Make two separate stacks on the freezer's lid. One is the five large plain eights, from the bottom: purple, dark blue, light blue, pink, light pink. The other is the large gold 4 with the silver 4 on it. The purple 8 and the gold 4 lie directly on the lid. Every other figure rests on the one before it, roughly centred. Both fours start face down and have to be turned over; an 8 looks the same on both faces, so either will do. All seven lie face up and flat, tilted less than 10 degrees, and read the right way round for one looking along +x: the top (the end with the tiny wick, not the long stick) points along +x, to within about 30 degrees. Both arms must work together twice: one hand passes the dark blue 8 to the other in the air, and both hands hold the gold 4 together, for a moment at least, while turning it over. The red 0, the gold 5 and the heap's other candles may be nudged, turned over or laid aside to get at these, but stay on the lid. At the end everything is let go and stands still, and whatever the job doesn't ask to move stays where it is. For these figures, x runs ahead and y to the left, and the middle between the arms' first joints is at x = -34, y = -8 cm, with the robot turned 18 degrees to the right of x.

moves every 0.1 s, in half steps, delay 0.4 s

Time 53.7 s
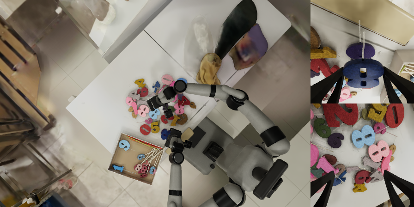C587 R504813266481597485414476454089e600753267 L524827215484599505465499406066e531747127

R501500506
hold
R501502504
hold
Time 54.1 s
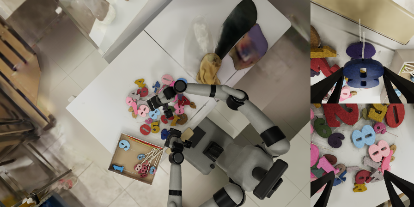C587 R504813266481597485414476454089e600753267 L523827216483598506466500406066e531747127

hold
hold
hold
R499504496500500498500 L498508502
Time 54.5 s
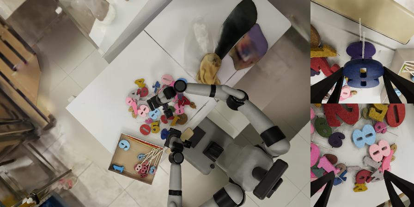C587 R504813266481597486414477455089e600753267 L523827216483598506465500406066e531746127

R499508492501502496500 L499516504
R494518475503508493500 L501534506498500502490
R489524461505512491500 L501550506
R487532443504512487500 L507552503
R483536436504516485500 L504542501
R484536438504514485500 L502524500
